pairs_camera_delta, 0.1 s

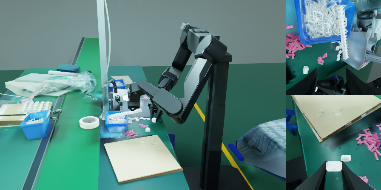R 68 147 1937, -21 86 -46, -96 -8 27, 26. L -62 65 1896, -12 54 83, -10 -84 53, 50. Camera 877, 0 -94 -34

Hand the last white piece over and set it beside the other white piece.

R: position x=+1 y=+15 z=+21 rotation rx=+5.9 ry=+0.8 rz=-1.2 grip=-12 | L: position x=-13 y=-13 z=+31 rotation rx=-5.5 ry=-1.7 rz=-0.1 grip=+1
